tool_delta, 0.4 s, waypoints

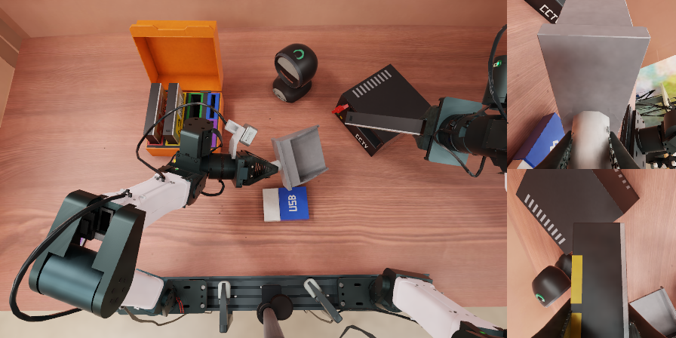R 302 520 246, -9 87 48, -17 47 -87, 26. L 28 657 216, 96 27 4, 25 -80 -54, 22. Camera 787, -2 95 31, 100 2 0

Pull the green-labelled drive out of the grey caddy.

R515467468521519496474 L506498582495525434478
